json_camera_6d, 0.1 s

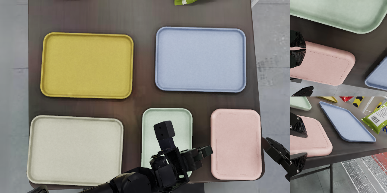R 393 143 961, -49 -64 59, 72 9 69, 32. L 206 168 958, 63 -12 77, 71 -29 -64, 3. Camera 851, 1 -10 -99
{"right": {"position": [0.393, 0.143, 0.961], "rotation": [0.500, -0.759, -0.418, 0.715, 0.089, 0.693], "gripper": 0.032}, "left": {"position": [0.206, 0.168, 0.958], "rotation": [-0.301, -0.949, 0.098, 0.714, -0.292, -0.636], "gripper": 0.003}}

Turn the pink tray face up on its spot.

{"right": {"position": [0.394, 0.140, 0.960], "rotation": [0.501, -0.755, -0.422, 0.717, 0.090, 0.691], "gripper": 0.034}, "left": {"position": [0.206, 0.170, 0.958], "rotation": [-0.299, -0.950, 0.096, 0.717, -0.290, -0.634], "gripper": 0.003}}
